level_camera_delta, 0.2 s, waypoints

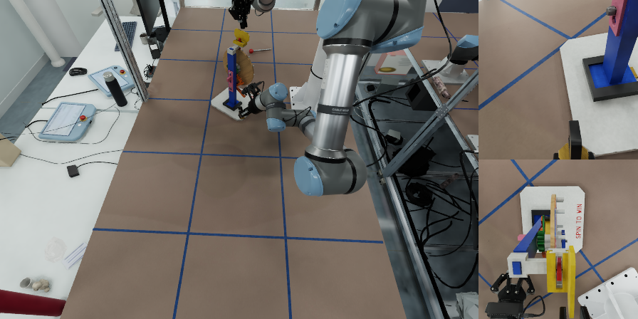R 21 563 1136, 20 96 -18, 63 1 78, 17. L 20 918 924, -48 80 37, 71 10 69, 28. Camera 1006, 0 82 57, 100 0 0

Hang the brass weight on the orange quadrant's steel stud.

R500499501501501500499 L540510560525496520473
